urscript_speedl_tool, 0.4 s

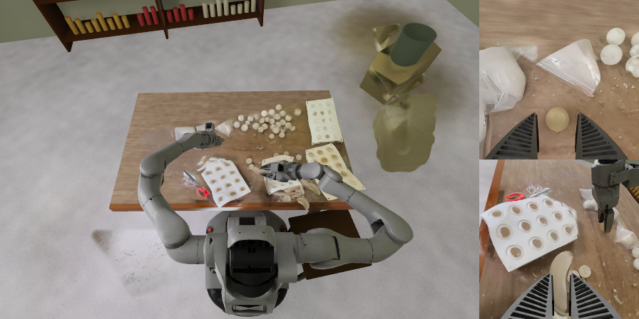R 98 1136 607, -62 69 38, 15 -37 92, 21. L -155 1258 887, 13 82 55, 99 -12 -5, 53. Camera 1288, -2 86 51, 100 2 0

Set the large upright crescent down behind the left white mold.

speedl(in_tool([0.000, -0.002, 0.001, 0.00, 0.00, 0.00]), a=5) # right
rq_move(231) # right
speedl(in_tool([0.000, 0.029, -0.189, -0.12, 0.03, 0.22]), a=5) # left
rq_move(131) # left
